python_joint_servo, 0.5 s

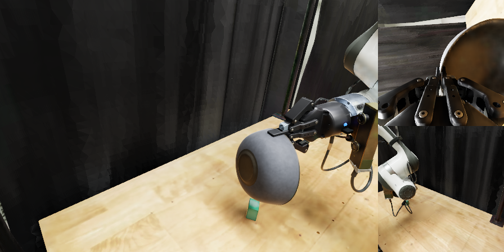R joints 26 18 -35 -141 99 92 -60, 500 176 248, 28 95 -14, -12 -11 -99, 5. Camera 267 573 484, 71 -52 -47, -57 -82 5
arm.servo_j([0.457, 0.314, -0.611, -2.453, 1.727, 1.608, -1.053])
arm.gripper.move(0.005)

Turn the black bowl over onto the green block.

arm.servo_j([0.288, 0.747, -0.418, -2.257, 1.890, 1.163, -1.332])
arm.gripper.move(0.000)
